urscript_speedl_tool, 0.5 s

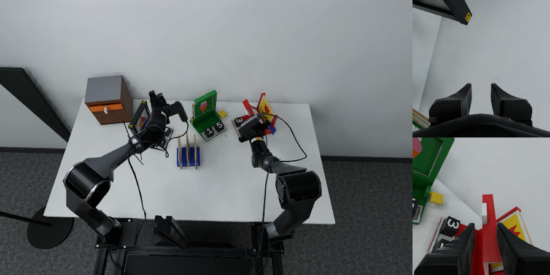R 200 843 535, -5 30 95, 72 -65 24, 28. L -170 754 576, -7 39 92, -32 -88 35, 26. Camera 1001, 1 88 47, 100 -1 0

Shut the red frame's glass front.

speedl(in_tool([-0.003, 0.001, 0.017, 0.01, -0.01, 0.01]), a=5) # right
rq_move(184) # right
speedl(in_tool([0.000, 0.000, 0.000, 0.00, 0.00, 0.00]), a=5) # left
rq_move(189) # left
